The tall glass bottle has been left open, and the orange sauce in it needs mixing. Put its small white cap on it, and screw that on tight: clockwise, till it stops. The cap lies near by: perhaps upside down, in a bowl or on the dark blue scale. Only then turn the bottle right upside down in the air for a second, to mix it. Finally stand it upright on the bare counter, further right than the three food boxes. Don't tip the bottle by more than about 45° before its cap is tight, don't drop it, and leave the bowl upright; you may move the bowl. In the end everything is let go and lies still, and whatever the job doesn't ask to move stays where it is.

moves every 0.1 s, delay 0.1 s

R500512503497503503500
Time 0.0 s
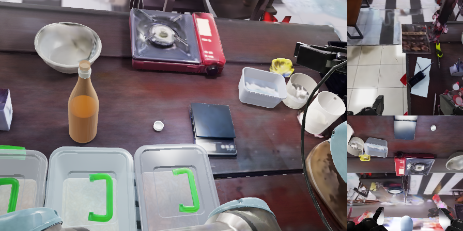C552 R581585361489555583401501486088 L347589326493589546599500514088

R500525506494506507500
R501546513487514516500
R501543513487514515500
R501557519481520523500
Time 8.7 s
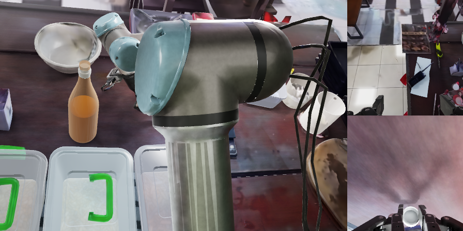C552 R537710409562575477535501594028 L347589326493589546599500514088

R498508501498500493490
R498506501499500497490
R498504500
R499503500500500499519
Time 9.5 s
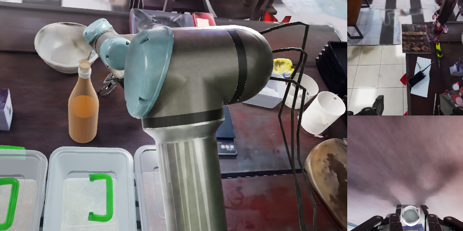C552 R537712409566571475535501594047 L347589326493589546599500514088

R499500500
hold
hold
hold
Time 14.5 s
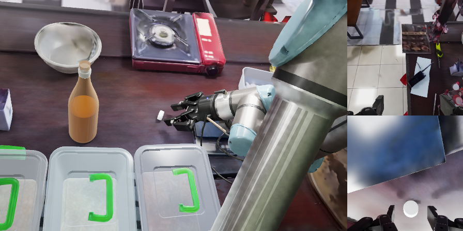C552 R543708407434571524465500406056 L347589326493589546599500514088

R487515504500500500491
R489513504500500500493
R490511503500500500493
R493508502
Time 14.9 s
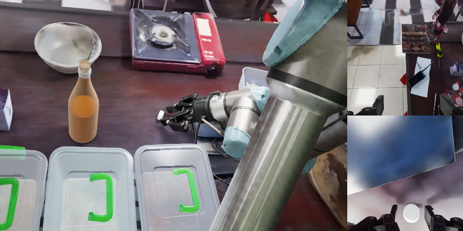C552 R540711409434571525465500406047 L347589326493589546599500514088

R495505501
R497503500500499500460
R498501500500499500460
R499501500500499500460
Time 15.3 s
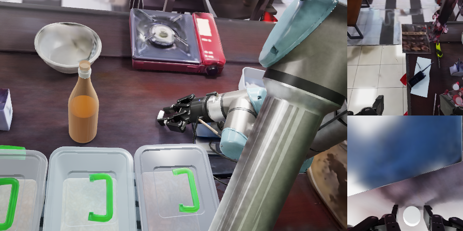C552 R539712409434571524465500406044 L347589326493589546599500514088

hold
R499500499500500500471
R500500499500500500472
R500500499500500500472
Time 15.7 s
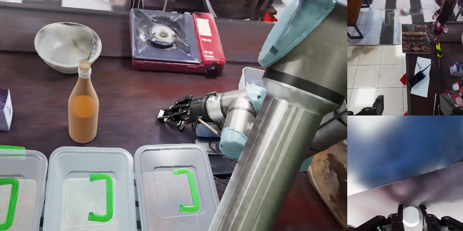C552 R539712409434571524466500406028 L347589326493589546599500514088

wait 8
R501491500
R501483500
R501464501490511501490
R501446501479521503490
R497434499469531504490
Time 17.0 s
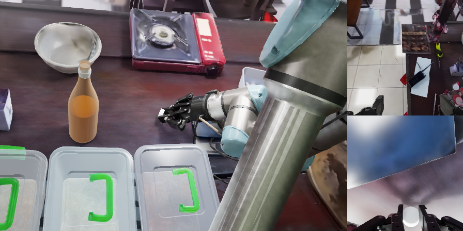C552 R539707409434572524462496408028 L347589326493589546599500514088

R493427497461538505490
R485429493457542505490
R479433490455544505490
R473439487454545505490
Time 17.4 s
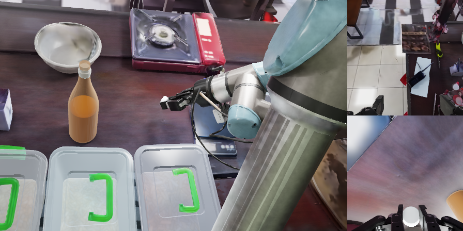C552 R537691407439577519436466431028 L347589326493589546599500514088

R469442485454546505490
R467444484454546505490
R467445483454546505490
R466445483453546505490
